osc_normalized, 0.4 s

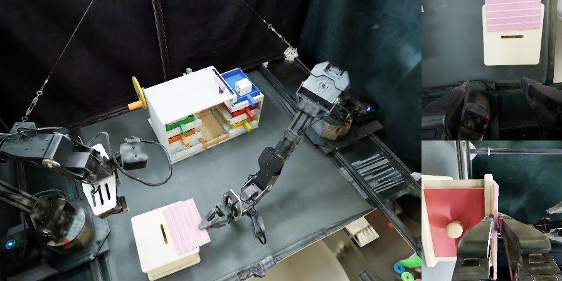R -178 126 114, -22 98 -1, -1 1 100, 3. L -92 284 276, 0 -26 -97, -100 5 -1, 67. Camera -447 227 889, 54 -25 -80, -43 -90 0

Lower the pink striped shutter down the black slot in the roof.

[0.012, -0.038, 0.230, 0.000, 0.000, 0.000, 1.00, 0.000, 0.000, 0.000, 0.000, 0.000, 0.000, -1.00]
